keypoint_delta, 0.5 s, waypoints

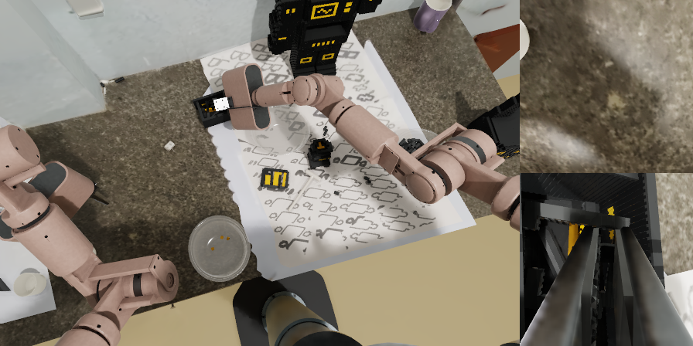R -121 780 442, -64 70 31, -20 -54 82, 5. L -385 711 118, 2 100 0, 56 -1 83, 82. Camera 833, 0 96 30, 100 0 0

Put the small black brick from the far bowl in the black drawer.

R500505500502508488496492512 L500500500500500500500500500
